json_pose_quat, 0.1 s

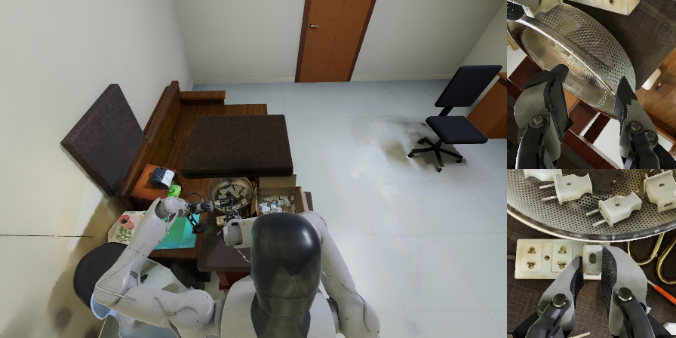R 470 174 69, 74 17 -65, 22 -98 0, 15. L 483 288 112, 40 -57 -71, 6 79 -61, 37. Camera -107 54 1078, 66 1 -75, -1 -100 -2
{"right": {"position": [0.470, 0.174, 0.069], "rotation": [0.046, -0.903, -0.102, -0.416], "gripper": 0.015}, "left": {"position": [0.483, 0.288, 0.112], "rotation": [0.203, -0.040, 0.925, -0.319], "gripper": 0.037}}

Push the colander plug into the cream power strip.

{"right": {"position": [0.471, 0.174, 0.065], "rotation": [0.046, -0.906, -0.101, -0.408], "gripper": 0.000}, "left": {"position": [0.483, 0.287, 0.112]}}
